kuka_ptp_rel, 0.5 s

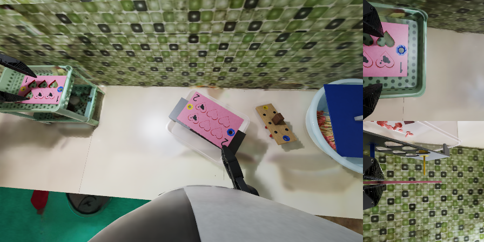R joints 68 -17 24 -126 104 11 -35, 174 -58 180, 93 37 0, -1 0 100, 5. L joints 24 80 29 -72 13 -20 -94, 337 572 233, 2 -36 -93, -100 -2 -2, 74. Camera 144 44 607, 26 8 -96, 6 -100 -6

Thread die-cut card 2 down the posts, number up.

R: PTP_REL {A1 -0.31, A2 -0.87, A3 -0.07, A4 -0.04, A5 -0.65, A6 -0.12, A7 0.60}
R: GRIP(0.0)
L: GRIP(74.1)
